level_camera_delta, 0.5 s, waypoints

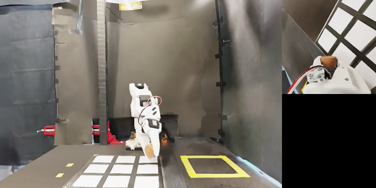R 24 152 443, 7 79 -61, -49 56 67, 29. Camera 193, 0 2 100, 100 2 0

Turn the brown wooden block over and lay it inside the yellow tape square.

R521499499492476510471
